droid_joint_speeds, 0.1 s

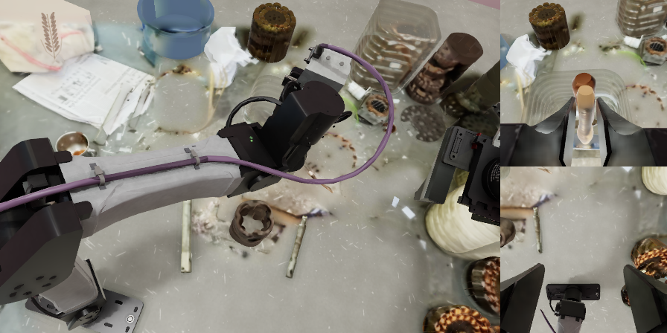R joints -12 86 110 -87 -5 -10, 274 -280 301, 46 0 -89, -2 -100 -1, 86. L joints -44 95 73 8 -40 -6, 424 -30 256, 98 -6 -19, -7 -100 -6, 22. Camera 0 17 709, 49 0 -87, 27 -95 15

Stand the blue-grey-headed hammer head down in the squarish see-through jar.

[0.00, 0.00, 0.00, 0.00, 0.00, 0.00, 0.01, 0.00, 0.01, -0.16, 0.33, -0.02, 0.06, 1.00]
